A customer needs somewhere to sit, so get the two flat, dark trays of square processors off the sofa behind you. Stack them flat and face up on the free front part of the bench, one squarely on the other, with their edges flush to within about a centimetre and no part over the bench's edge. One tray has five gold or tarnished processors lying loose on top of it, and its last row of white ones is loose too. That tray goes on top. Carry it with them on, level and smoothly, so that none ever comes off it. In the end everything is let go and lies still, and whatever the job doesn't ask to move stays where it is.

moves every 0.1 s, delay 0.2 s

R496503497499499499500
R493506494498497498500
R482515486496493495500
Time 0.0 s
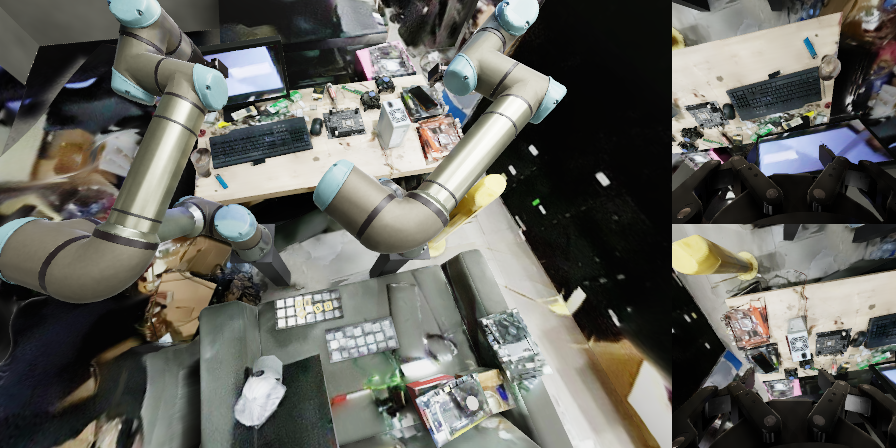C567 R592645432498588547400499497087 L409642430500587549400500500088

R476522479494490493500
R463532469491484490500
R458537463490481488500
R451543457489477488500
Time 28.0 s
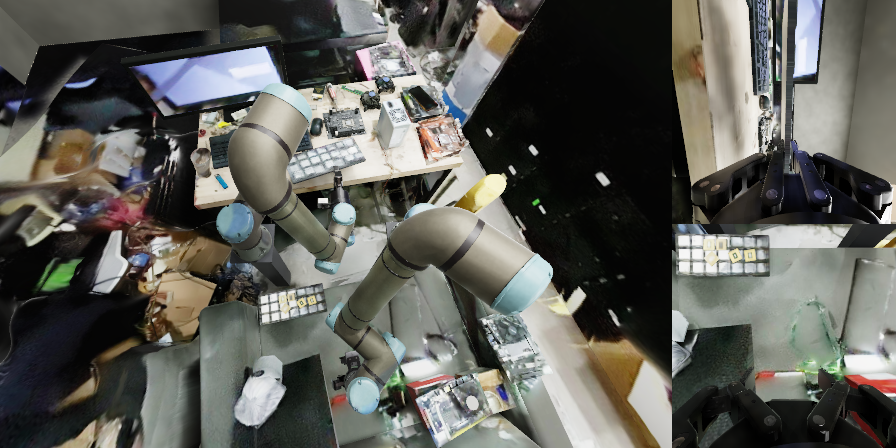C567 R521761216500600500598500518087 L508720405495501600499400501011

L502530495500505500490
L500521497500503501490
L499510500
L499505500
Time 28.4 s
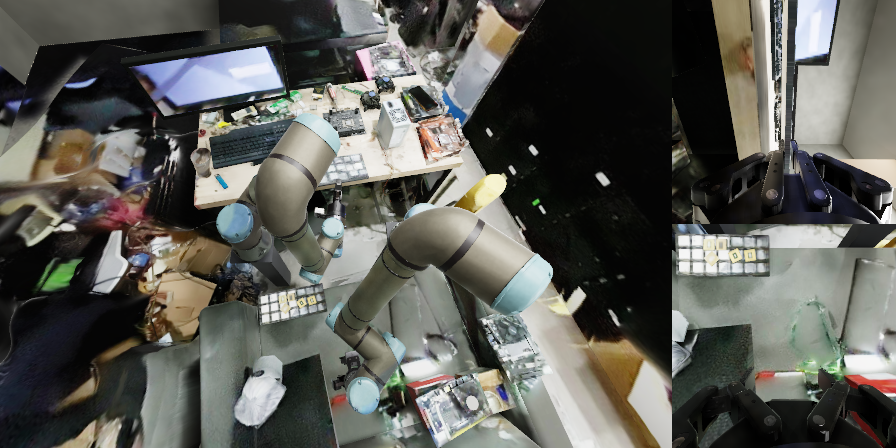C567 R521761216500600500598500518087 L511734400509500600499400500011

hold
hold
L500504501
L500507501
L500511500
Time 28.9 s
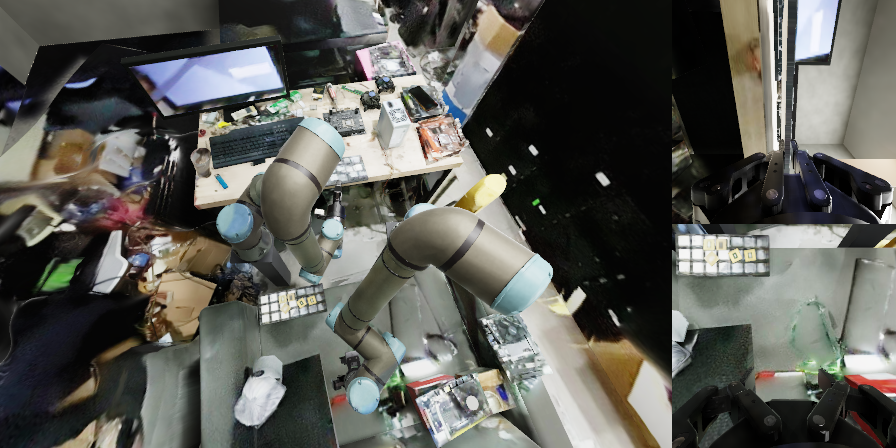C567 R521761216500600500598500518087 L511735400509500600500400500011

L499513500
L499513500
L500510500
L500507500
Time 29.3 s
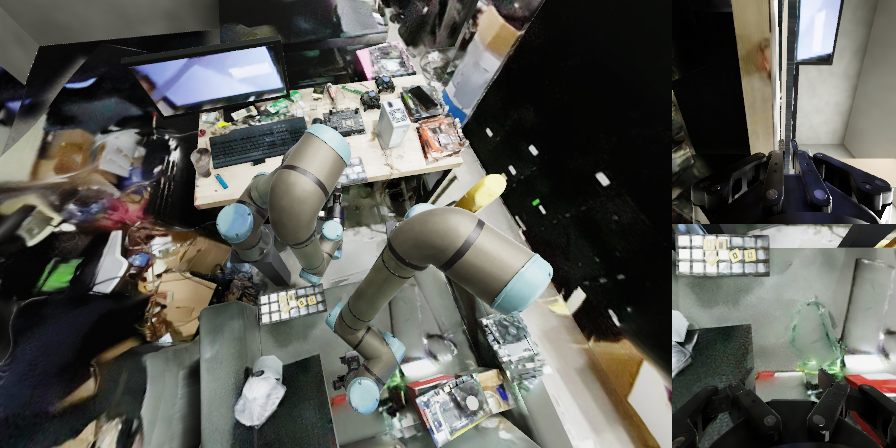C567 R521761216500600500598500518087 L510739400509500600500400500011

L500505500
L500503500500500500514
L500502500500500500507
L500502500500500500516
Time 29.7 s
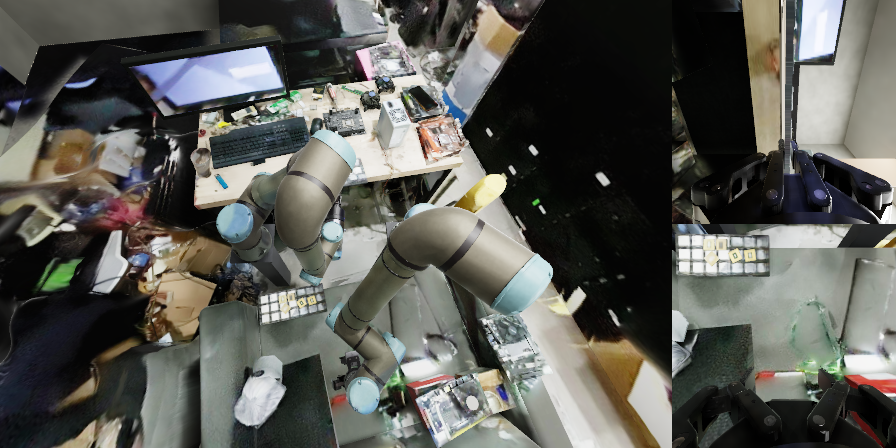C567 R521761216500600500598500518087 L510741400509500600500400500011

L500502500500500500506
L501501494500500500508
L503501487
L503501477500499500500
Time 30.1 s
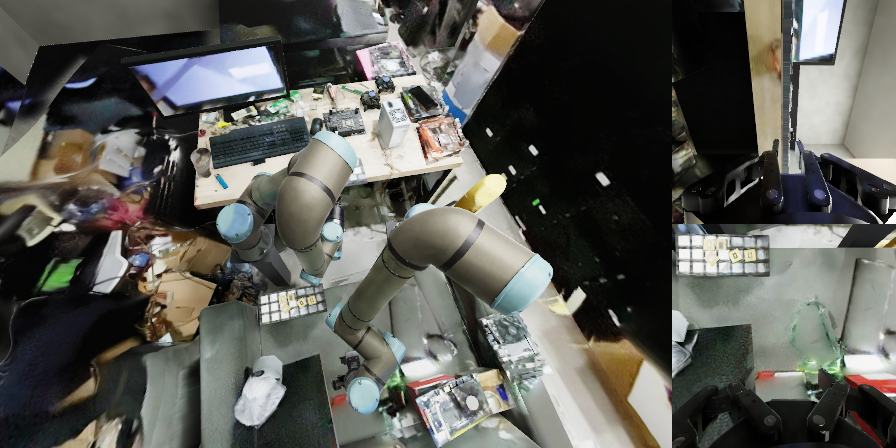C567 R521761216500600500598500518087 L510742400509500600500400500026

L503502473500498500500
L492504476500490500500
L483507482500484500500
L466511487500473500505
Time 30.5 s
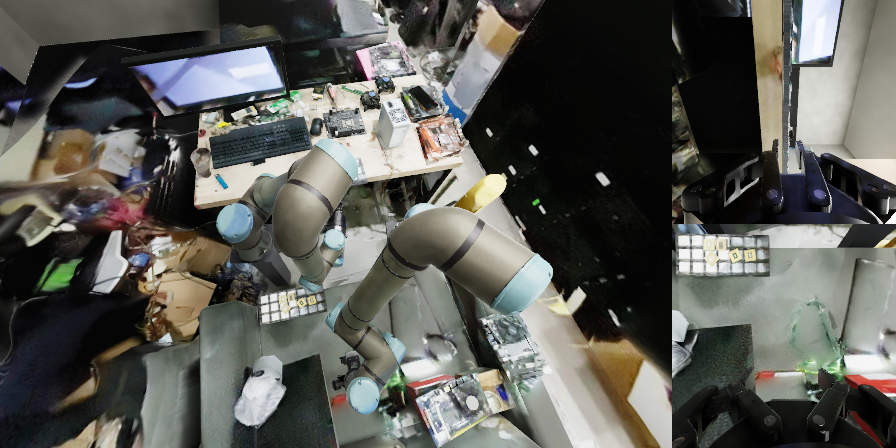C567 R521761216500600500598500518087 L511742392507500600500400500027

L456513489500467500505
L448517484500461500507
L447518478500460500500
L449521468500459500505
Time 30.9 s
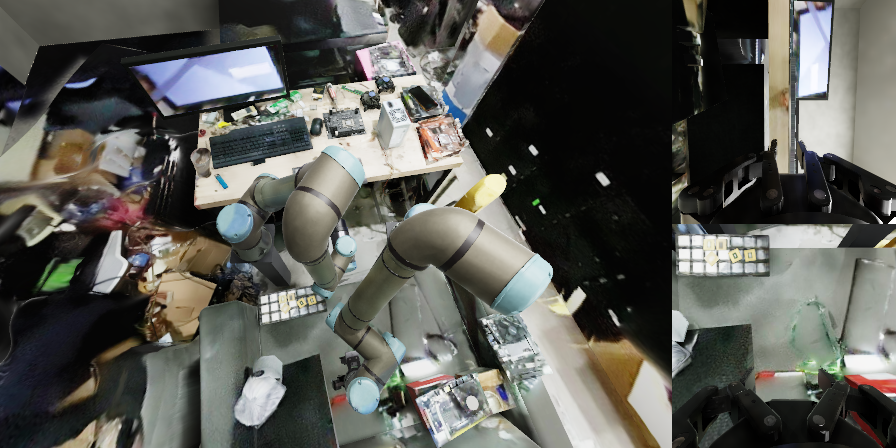C567 R521761216500600500598500518087 L499746387474501596500400501031

L451521463500458500500
L455523457500458500500
L458524454500458500500
L462528450500459500500
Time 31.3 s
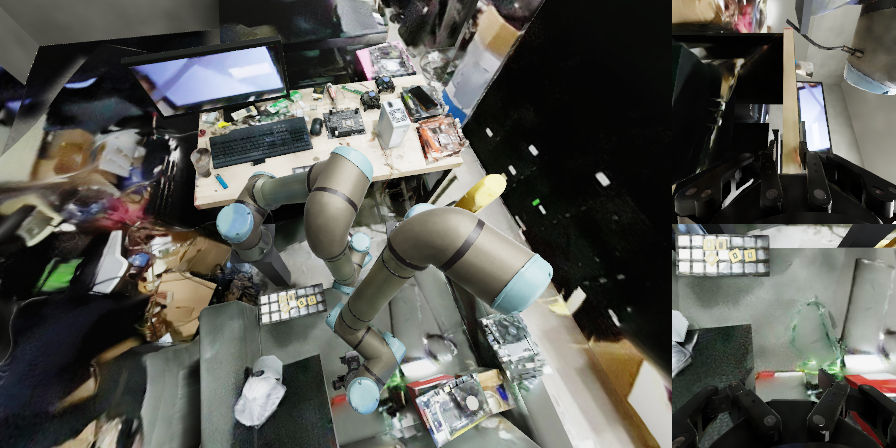C567 R521761216500600500598500518087 L479754373425501566499400501036

L464531447500459500500
L467536442500459500500
L469540438501459500500
L475545434501462501500
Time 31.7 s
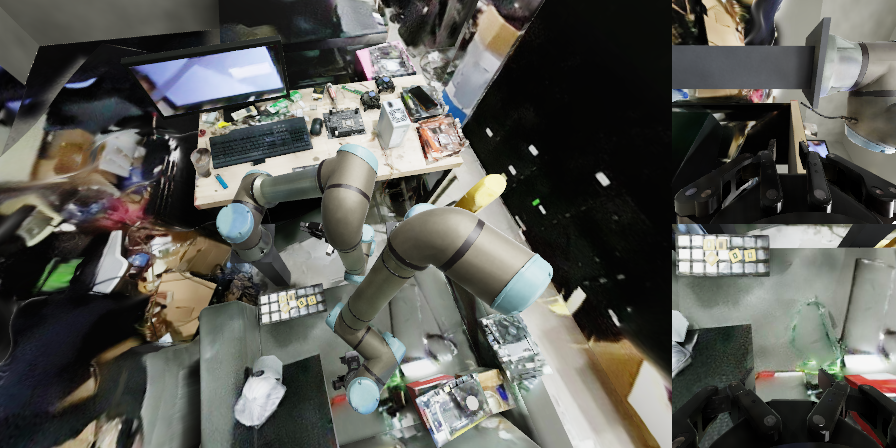C567 R521761216500600500598500518087 L467763357404501526499400501036

L479547433500464501500
L485550433500466501500
L488551434500466500500
L490547444500464501500
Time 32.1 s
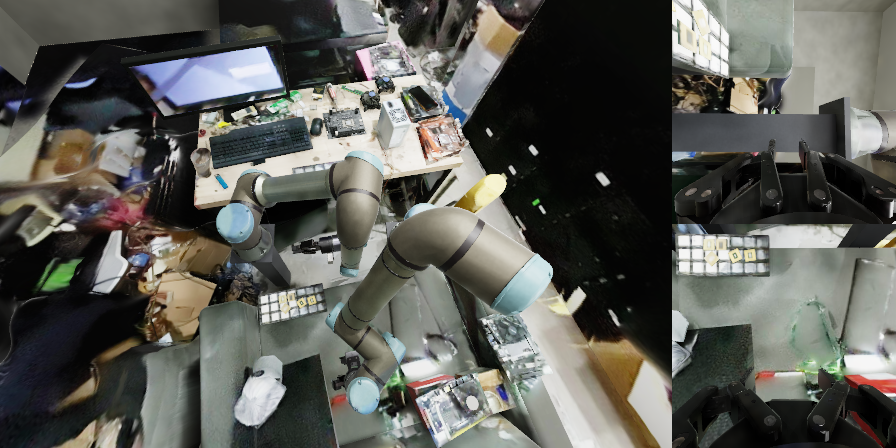C567 R521761216500600500598500518087 L458779333402501479499400500036

L490542454500461501500
L494535470500459501500
L497532477500459501500
L502535487500464500500
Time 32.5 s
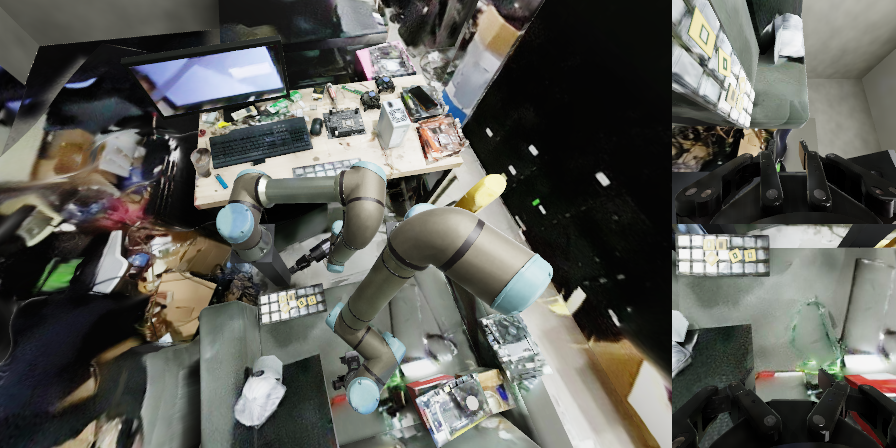C567 R521761216500600500598500518087 L455795314422501438499400500036

L504541491500469501500
L503548497500479500500
L501552498500486501500
L498542500500494500500
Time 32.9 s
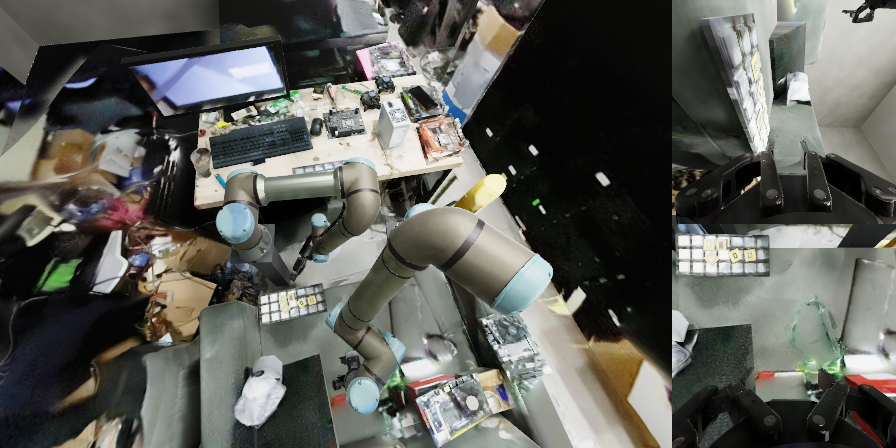C567 R521761216500600500598500518087 L456809309455500410500400500036

L498530500500497501500
L498513500
L498506500
hold
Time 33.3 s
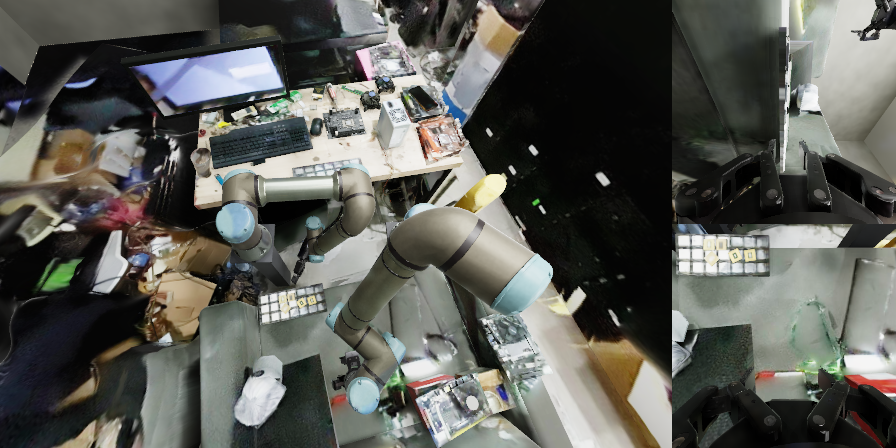C567 R521761216500600500598500518087 L456822308464500407500400500036

hold
L500500495
L501499490
L502499484
L502499483
L502500483500500500494
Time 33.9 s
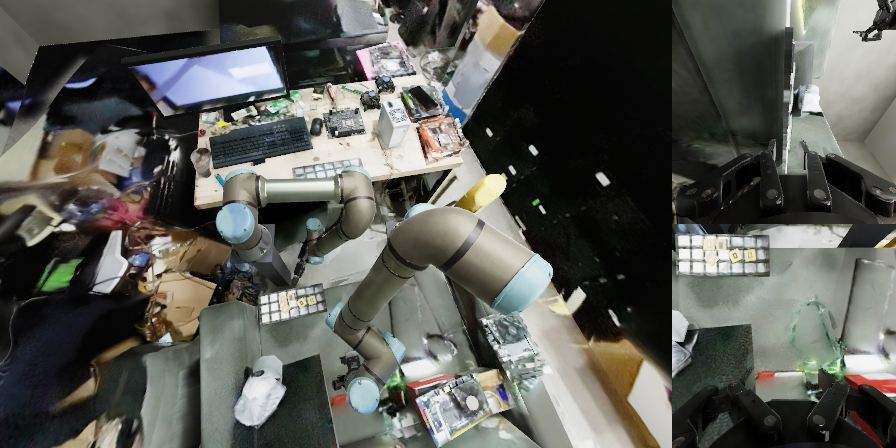C567 R521761216500600500598500518087 L456823306464500407500400500036

L502500484500500500494
L501500486500500500493
L501500488
L500500493500500501482
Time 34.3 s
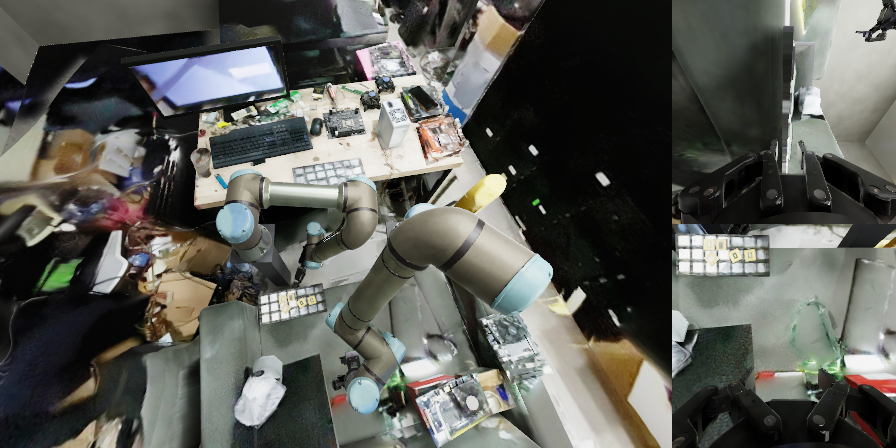C567 R521761216500600500598500518087 L457823300464500407499400500030

L499500497500500501483
L498499500500500500473
L499499500500500500487
L499497500500500500489
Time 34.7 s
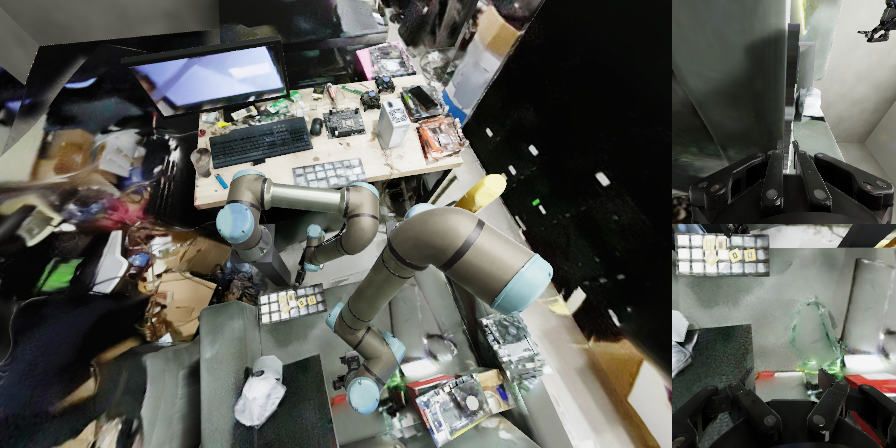C567 R521761216500600500598500518087 L458822298464500407500400500013

L500496500500500500490
L501492500500500500490
L501490500
L504484501
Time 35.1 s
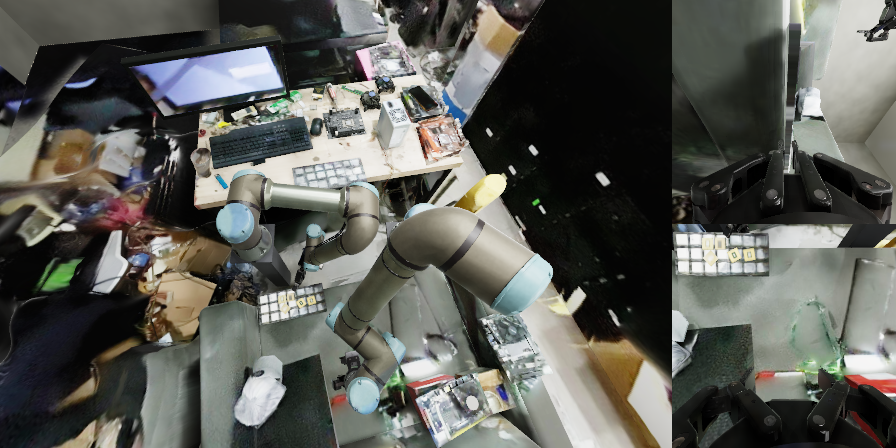C567 R521761216500600500598500518087 L457821298464500407500400500011

L506481501
L509477502
L509477502
L508482502
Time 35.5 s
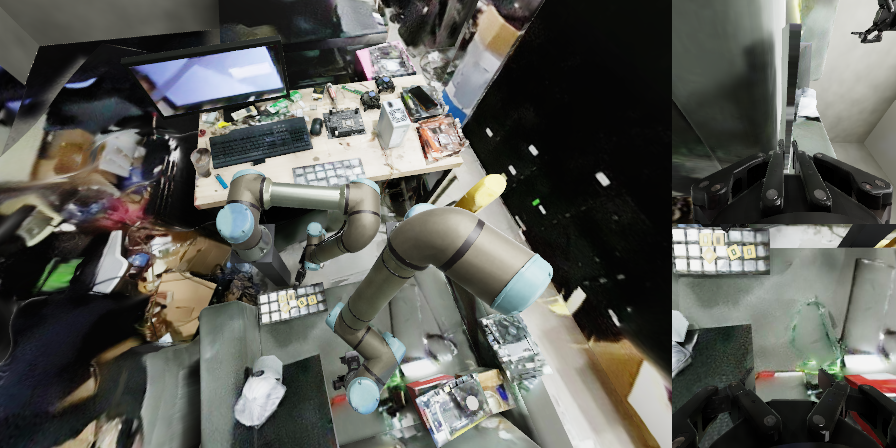C567 R521761216500600500598500518087 L459816298464500407500400500011

L505487501
L502494501
L501497501
hold
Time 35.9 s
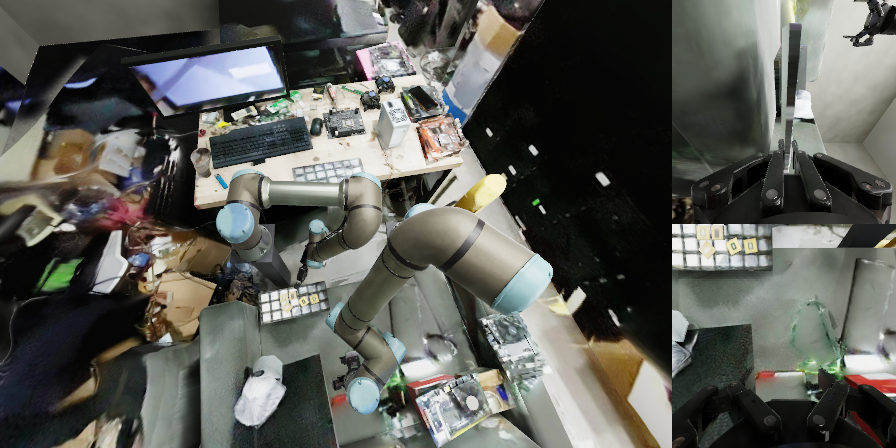C567 R521761216500600500598500518087 L461810298464500407500400500011

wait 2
L503496500
L505493500
L511483501
L514476501
L522462501500501500490
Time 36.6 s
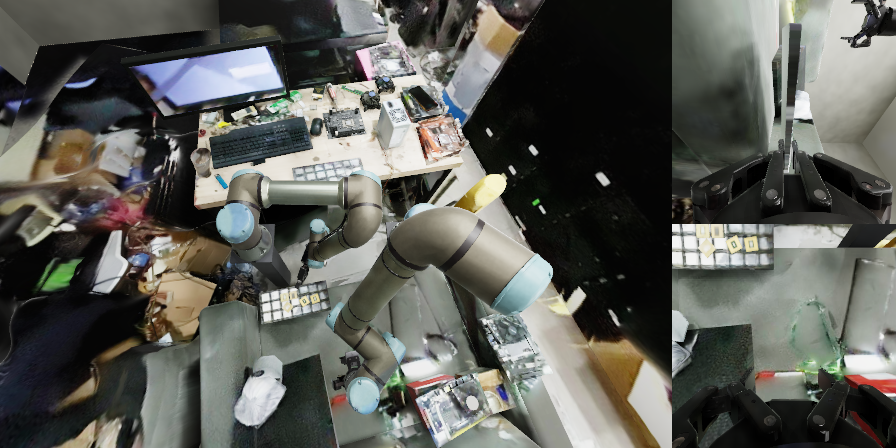C567 R521761216500600500598500518087 L462808299464500407500400500011

L526455500
L531443499500502500490
L532438499500502500490
L531433499500503499490
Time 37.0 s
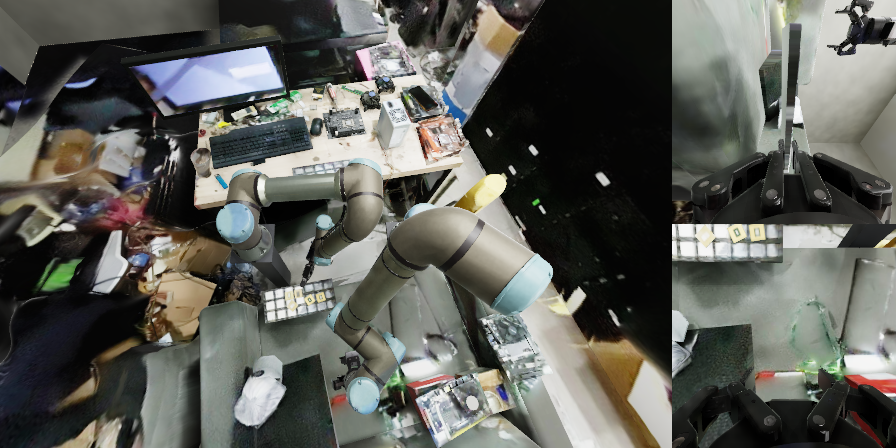C567 R521761216500600500598500518087 L470795299463500407500400500011

L530432499
L527431501500502499490
L527430504
L525431511
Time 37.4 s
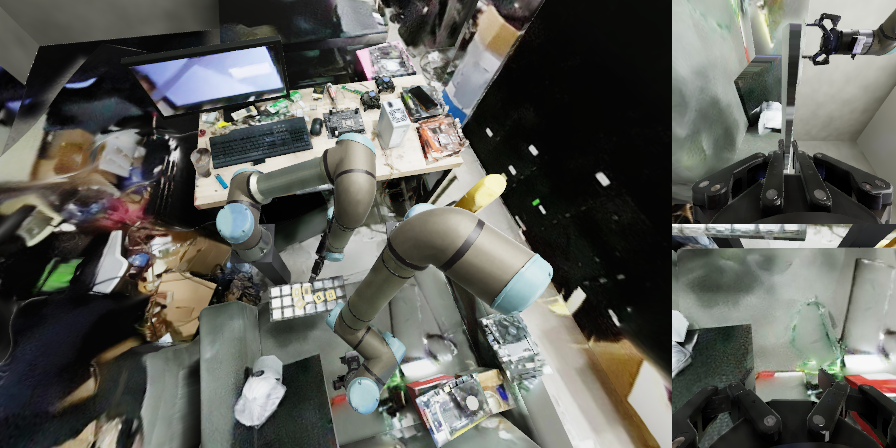C567 R521761216500600500598500518087 L482771299461500408500400500011

L525432516
L524435525
L524437531
L522442540
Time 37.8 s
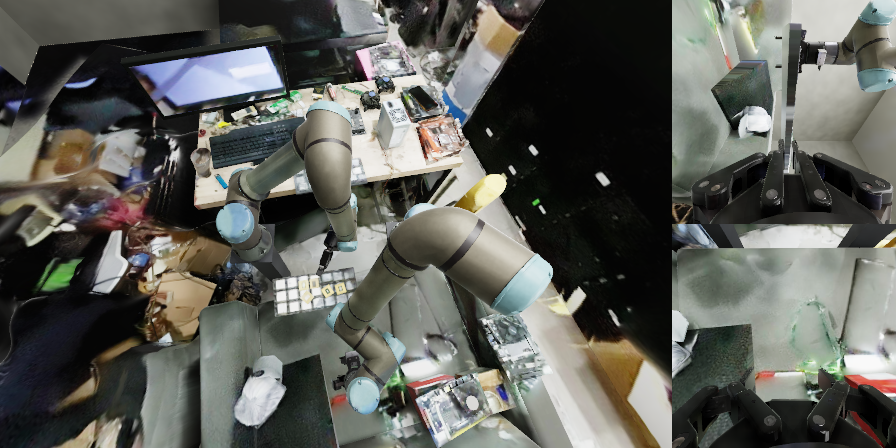C567 R521761216500600500598500518087 L491746303460500408500400500011

L521445545
L518450552500502500490
L516453556500504500490
L513461562500509500490
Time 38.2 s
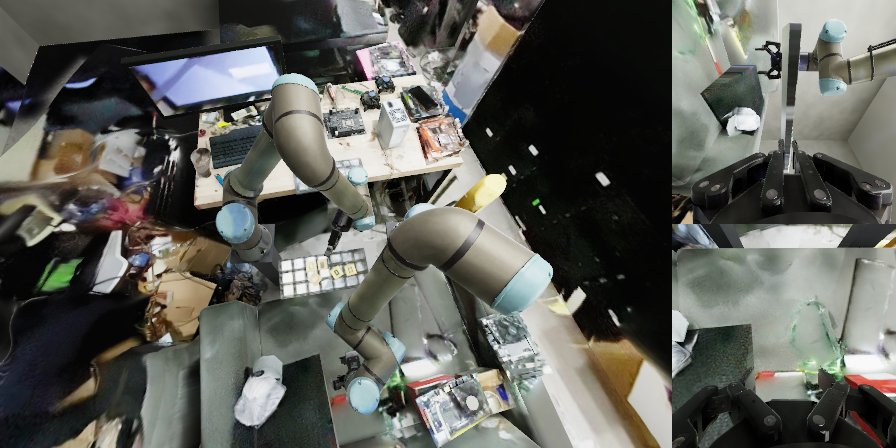C567 R521761216500600500598500518087 L499725317460500408499400500011

L511466565501511499490
L508474569501516499490
L504478571500519500490
L498484573500524501490
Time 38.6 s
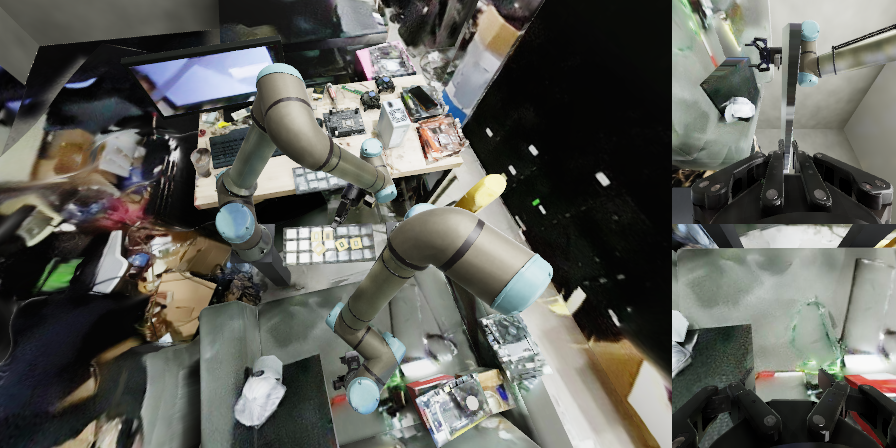C567 R521761216500600500598500518087 L504711339450501414498400500011

L494486574500526501490
L488489570501528501490
L485489566500529501490
L479487558500530501490
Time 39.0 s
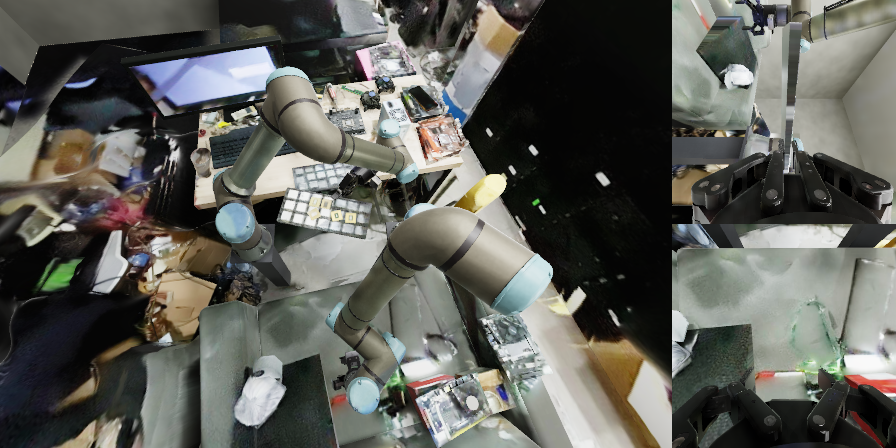C567 R521761216500600500598500518087 L503705365427502432498400499011

L477485552500530501490
L474482544500530500490
L473480540500530500490
L473480534500530500490
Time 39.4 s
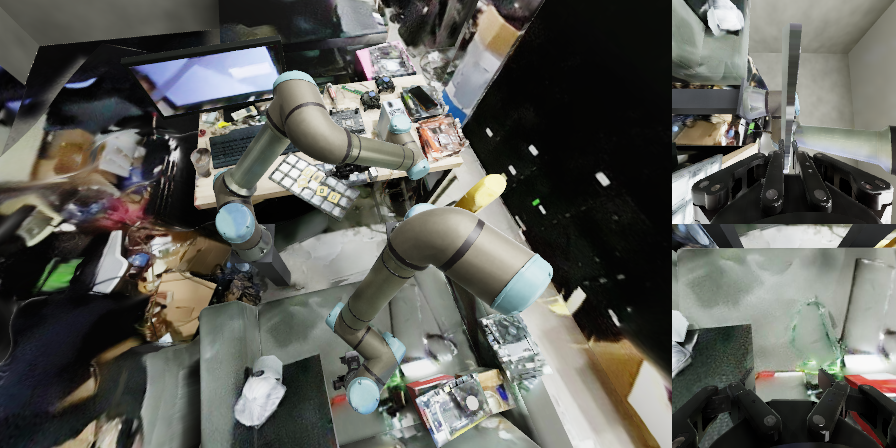C567 R521761216500600500598500518087 L496701387407501463499400500011

L474482532501530500490
L478485528501530500490
L481487526500530500490
L488492523500530500490
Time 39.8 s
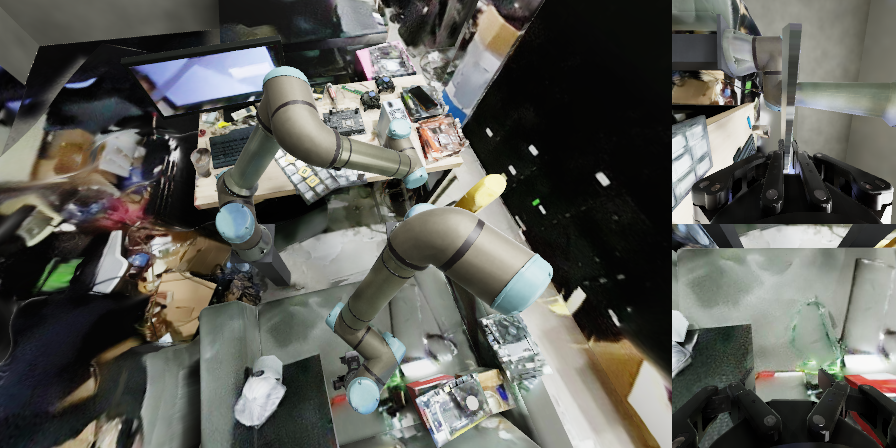C567 R521761216500600500598500518087 L486694399400501500499400500011

L492494522500530500490
L502499519501530500490
L508502517501530500490
L517507511500530500490
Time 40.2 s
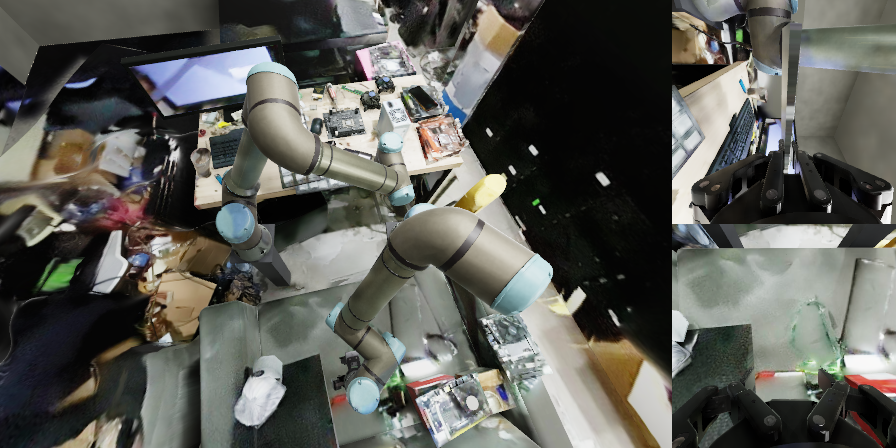C567 R521761216500600500598500518087 L482691409409501541499400500011

L521509508500530501490
L527513500500530501490
L529516496500530500490
L529520488500530500490
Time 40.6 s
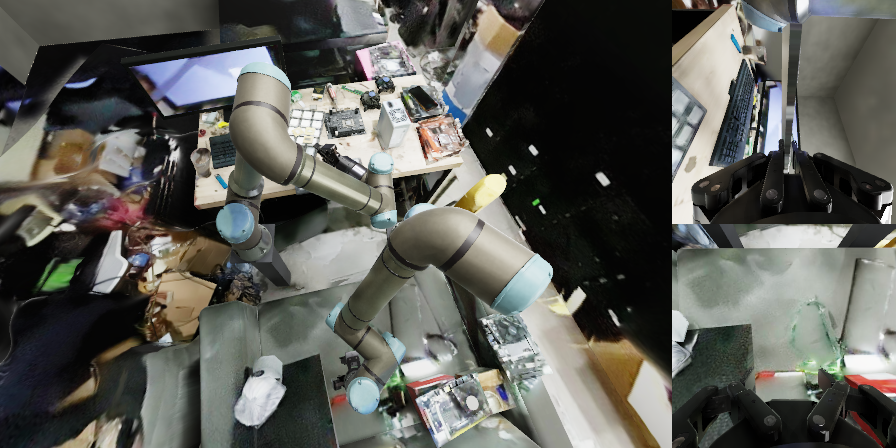C567 R521761216500600500598500518087 L488694412427501568499400500011

L529522484500530500490
L525526477501530500490
L522528473500530500490
L514530470500530500490
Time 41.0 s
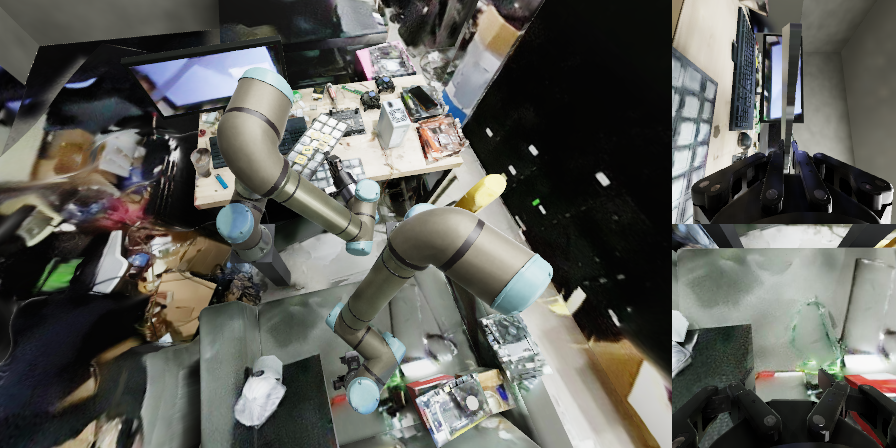C567 R521761216500600500598500518087 L498701408457500590499400500011

L510530469500531500490
L503533471500531500490
L500534474500530500490
L496536481500528501490
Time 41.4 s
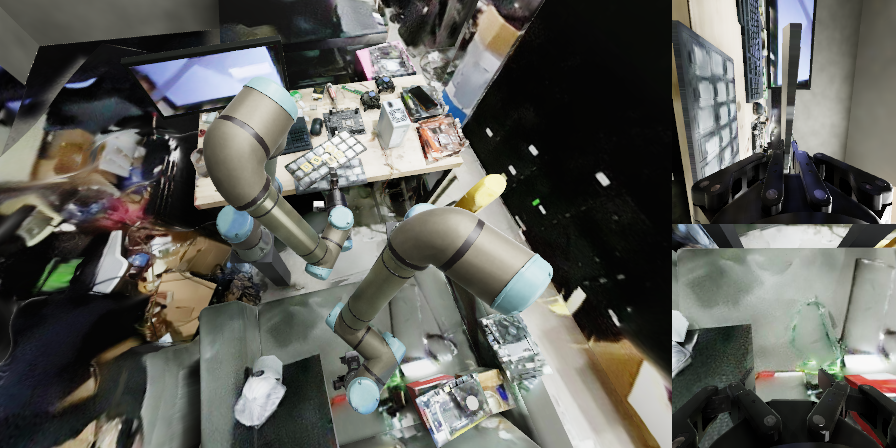C567 R521761216500600500598500518087 L503712398494500600499400500011

L495535486501526500490
L495533494501519501490
L496531498501513500490
L498523501500506501490
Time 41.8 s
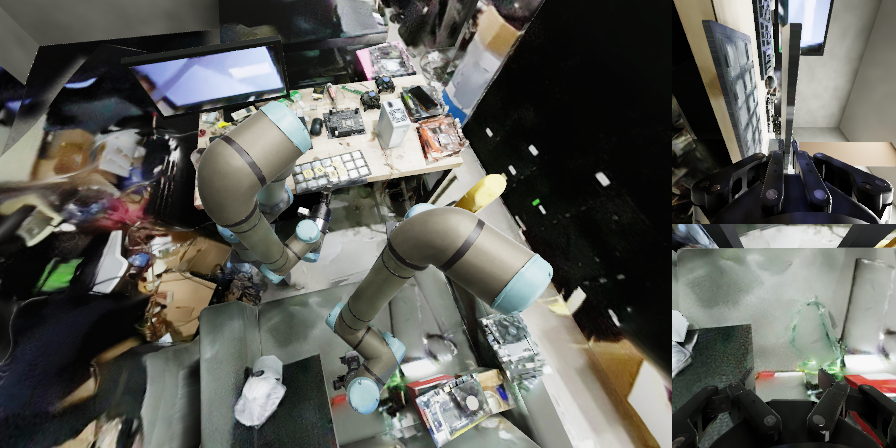C567 R521761216500600500598500518087 L502725391528500596500400500011

L498516501500503500490
L499507500
L499503501
hold
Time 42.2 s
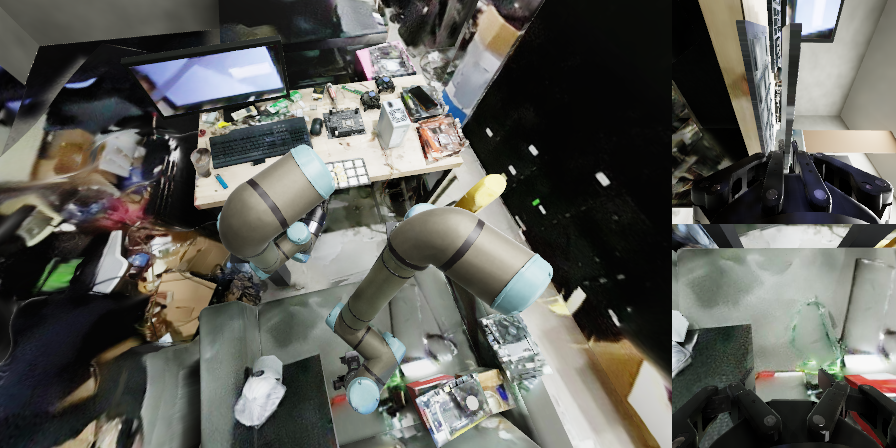C567 R521761216500600500598500518087 L501733391536501593500400501011

hold
hold
hold
L499503500
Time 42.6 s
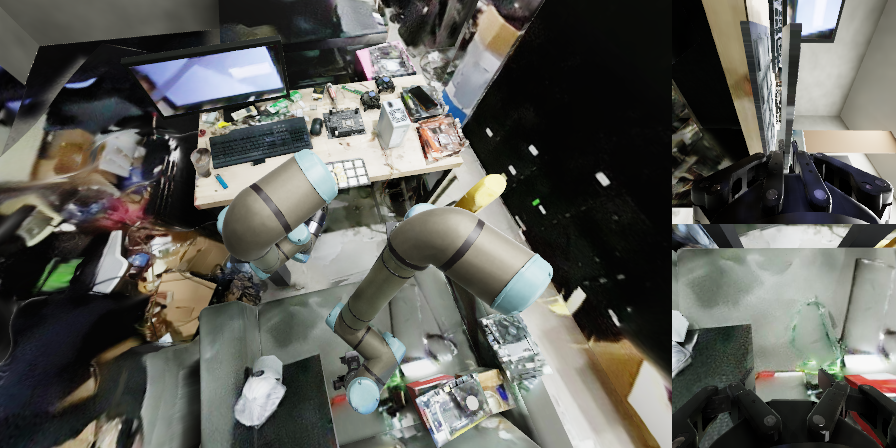C567 R521761216500600500598500518087 L501733391536500593500400501011

L499506500
L498511500
L499513500
L499512499
L500509499
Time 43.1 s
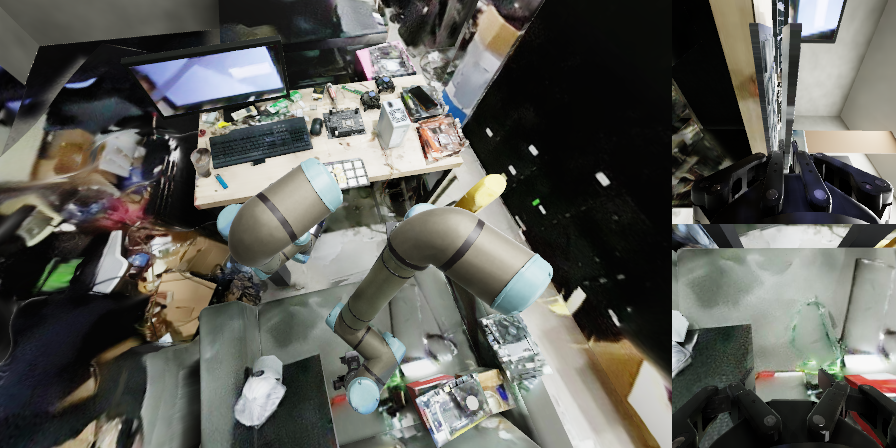C567 R521761216500600500598500518087 L500735391536500593500400501011

L500506499
L500506500
L500504500500500500514
L500502500500500500507
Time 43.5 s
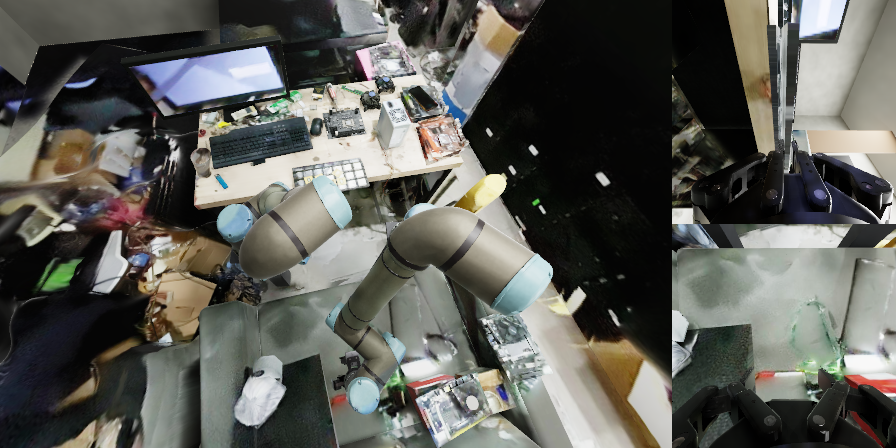C567 R521761216500600500598500518087 L500739391536500593500400500011

L501501499500500500516
L500501499500500500506
L502501493500500500509
L503500487
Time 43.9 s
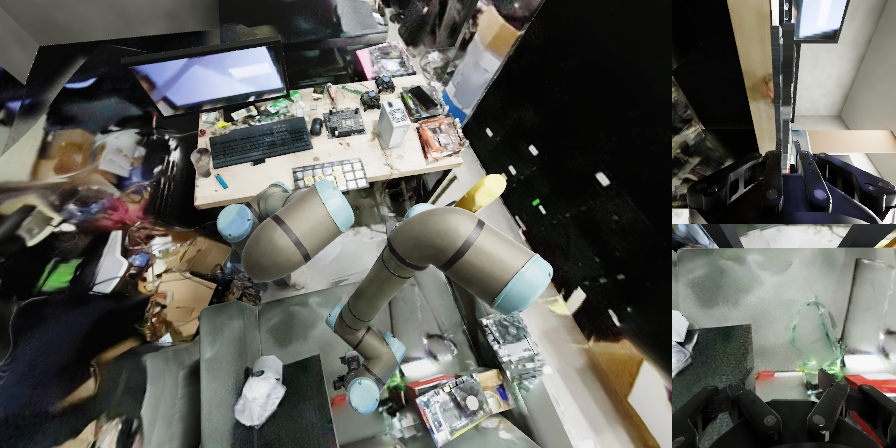C567 R521761216500600500598500518087 L500739391536500593500400500022

L505500479500500501500
L505500475500500502500
L505501482500498509507
L504501491501496515507
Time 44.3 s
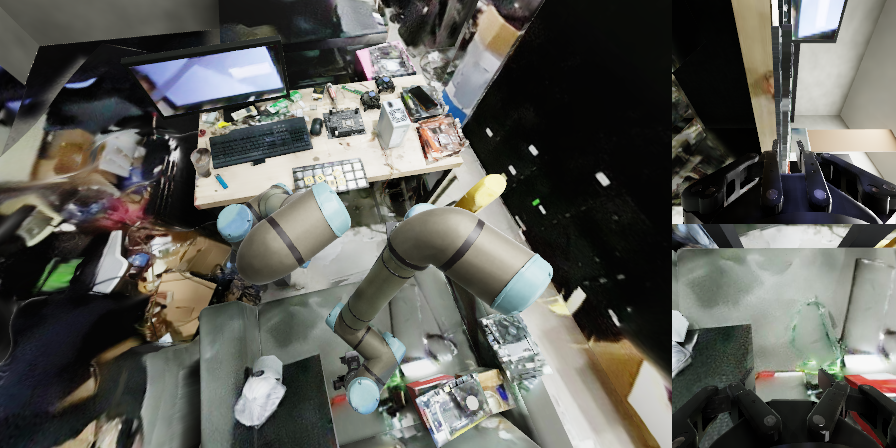C567 R521761216500600500598500518087 L501739386536500593501400500027

L503502500502492527516
L504502501503490535510
L504502503503487544521
L505501503503487546512
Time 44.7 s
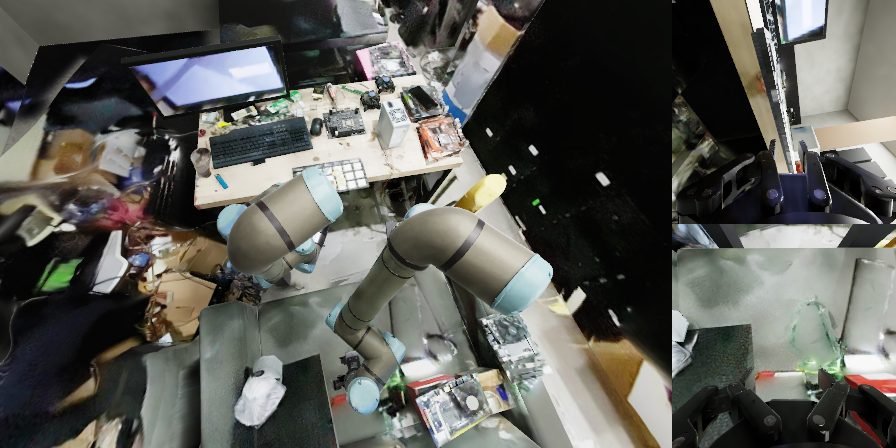C567 R521761216500600500598500518087 L502739383529505595524403498039

L504501503504487548522
L504501503504487548512
L504501503504486548522
L504501503504486547512
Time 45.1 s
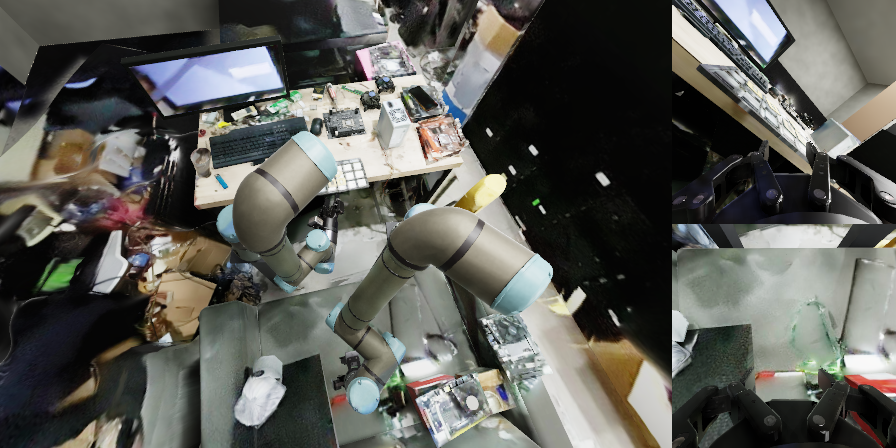C567 R521761216500600500598500518087 L504740384508511599573432502061

L504501503503488541518
L503501502503490536508
L502501502502493524510
L501501501501495517500
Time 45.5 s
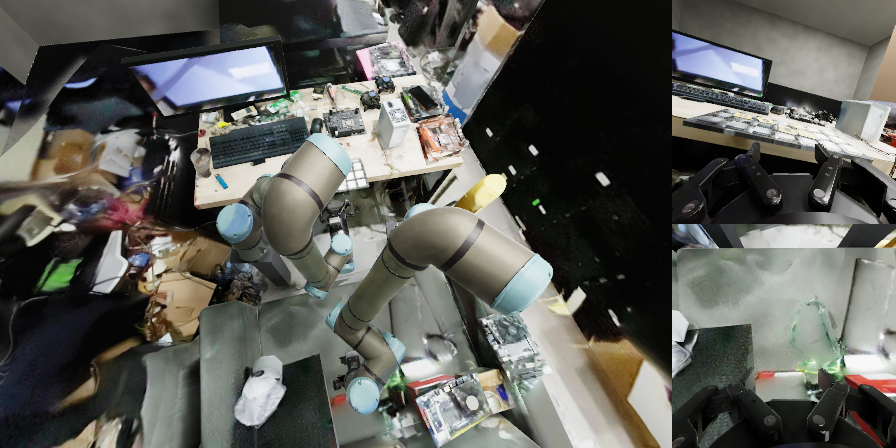C567 R521761216500600500598500518087 L505740385487505599597481514082

L500501501500498507500
L501501500500499503500
hold
hold
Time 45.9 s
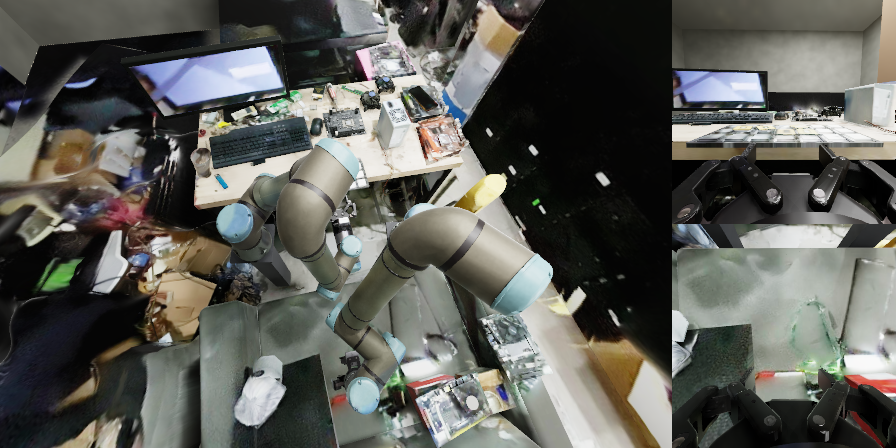C567 R521761216500600500598500518087 L506740386481500598598500519088

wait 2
L499500504
L498500508
L497499513
L497499515
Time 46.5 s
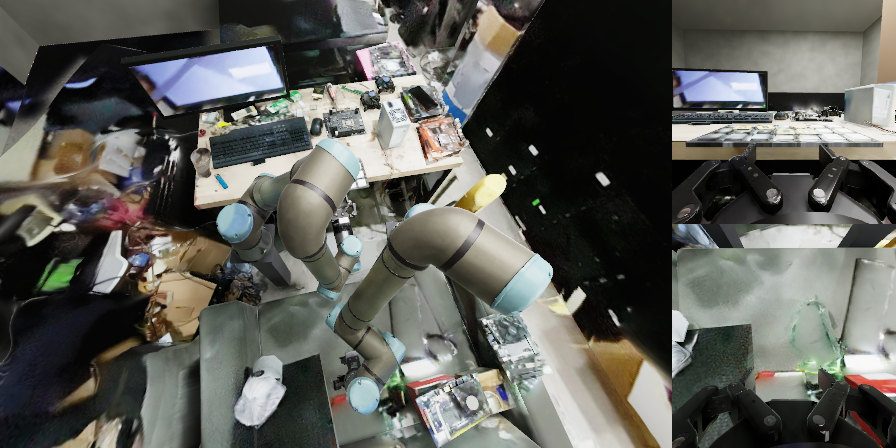C567 R521761216500600500598500518087 L506740387481500598598500519088

L497499515
L497499513
L497499513
L497499515
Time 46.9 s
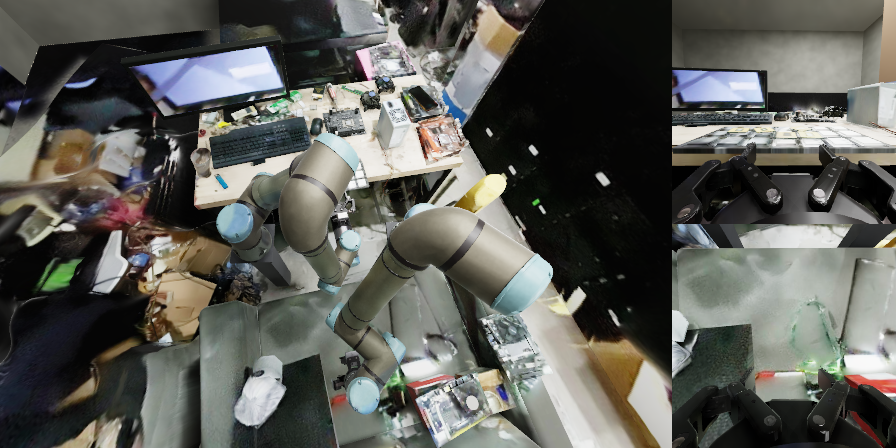C567 R521761216500600500598500518087 L505740392481500598598500519088

L497500517
L497500517
L496500517
L496499517
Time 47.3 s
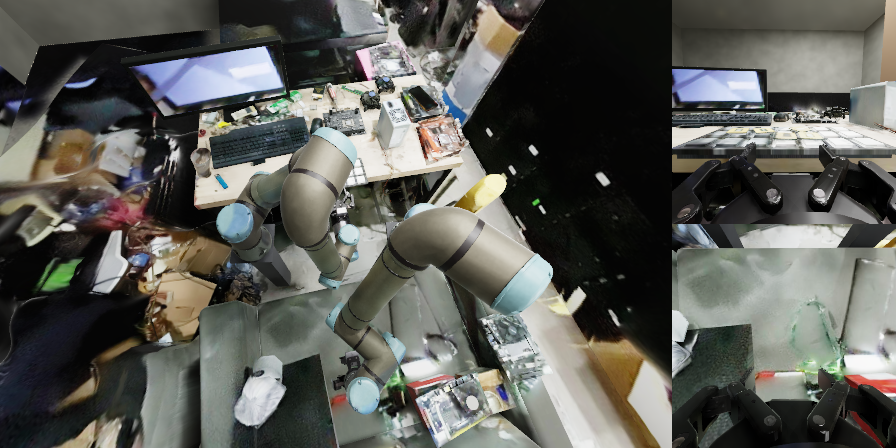C567 R521761216500600500598500518087 L504740398481500598598500519088

L496499517
L496499518
L496500518
L496499518
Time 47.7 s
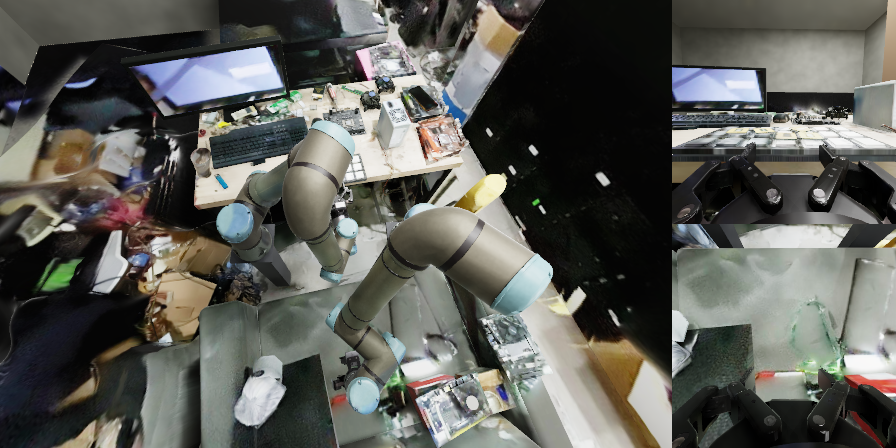C567 R521761216500600500598500518087 L503740403481500598598500519088

L497499515
L497499513
L498500508
L499500504
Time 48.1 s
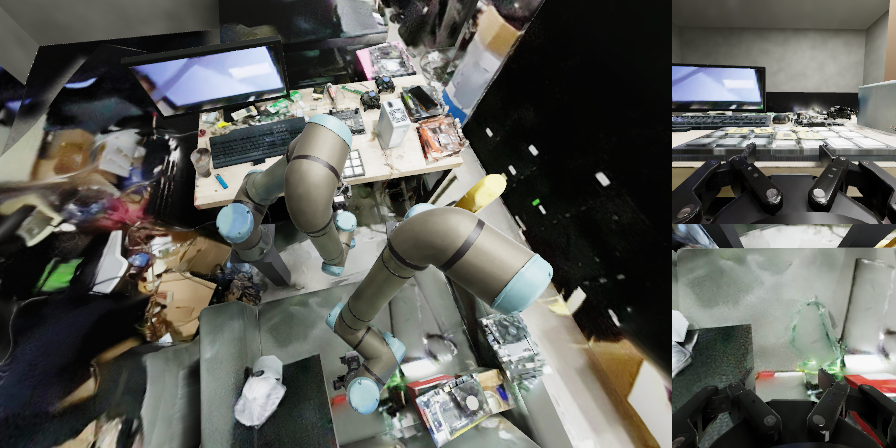C567 R521761216500600500598500518087 L502740409481500598598500519088

L500499496
L501498491
L504496479
L506494470
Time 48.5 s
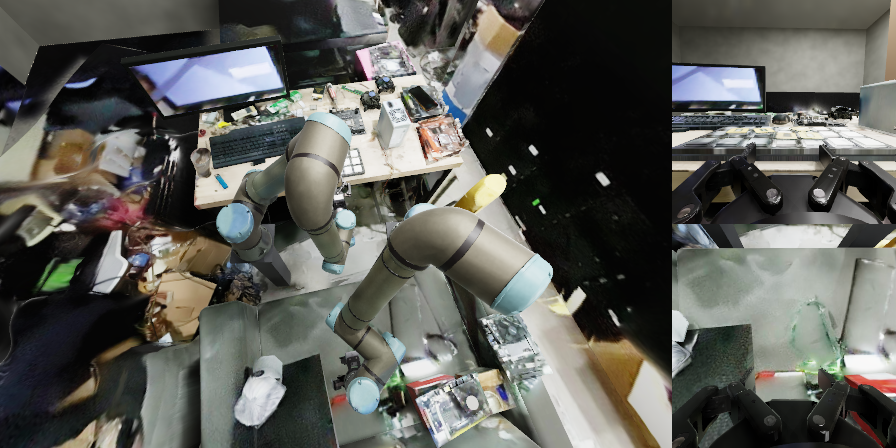C567 R521761216500600500598500518087 L501740410481500598598500519088

L508493463
L508493463
L506494472
L505496481
